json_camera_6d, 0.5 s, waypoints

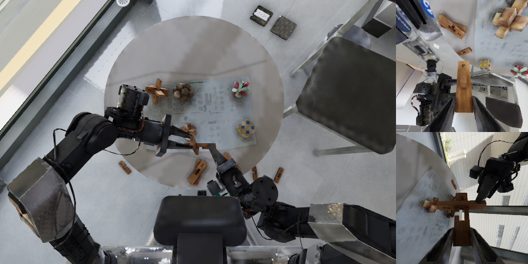R 39 49 546, -51 -75 42, -15 -40 -90, 25. L -25 26 527, 91 23 35, 7 -91 41, 24. Camera 1161, -2 -15 -99
{"right": {"position": [0.039, 0.049, 0.546], "rotation": [-0.848, 0.522, -0.091, -0.152, -0.403, -0.902], "gripper": 0.025}, "left": {"position": [-0.025, 0.026, 0.527], "rotation": [-0.417, 0.343, 0.842, 0.073, -0.910, 0.407], "gripper": 0.024}}

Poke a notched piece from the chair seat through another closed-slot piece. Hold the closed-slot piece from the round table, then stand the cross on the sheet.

{"right": {"position": [0.019, 0.049, 0.549], "rotation": [-0.848, 0.523, -0.085, -0.158, -0.403, -0.902], "gripper": 0.000}, "left": {"position": [-0.025, 0.026, 0.527], "rotation": [-0.417, 0.343, 0.842, 0.073, -0.910, 0.407], "gripper": 0.000}}
